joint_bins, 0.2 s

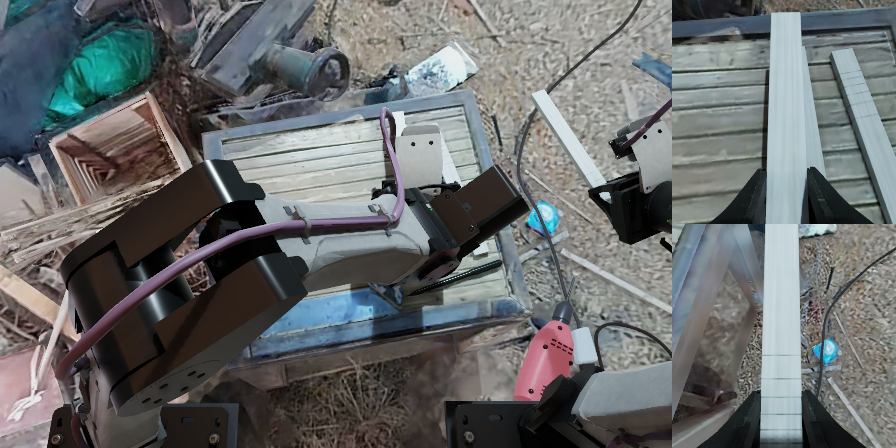R joints -38 92 41 -20 -34 -54, 294 -343 53, 56 27 -79, 38 -92 -4, 20. L joints -60 116 67 -17 -39 -56, 302 -87 51, 70 3 -71, 7 -100 2, 20. Camera 2 -2 698, 36 1 -93, -1 -100 -1

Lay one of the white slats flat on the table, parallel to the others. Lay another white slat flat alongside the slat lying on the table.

129 126 127 128 130 130 0 127 135 127 135 128 128 0
